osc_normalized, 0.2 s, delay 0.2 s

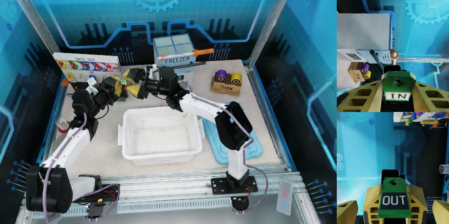R 373 140 302, 27 96 -1, 0 -1 -100, 73. L 375 177 302, 82 -58 0, 1 0 100, 29. Camera -183 2 945, 53 -3 -85, -5 -100 0

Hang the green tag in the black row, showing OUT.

[0.000, 0.000, -0.002, 0.000, 0.000, 0.000, 0.49, 0.000, 0.000, 0.000, 0.000, 0.000, 0.000, 0.48]
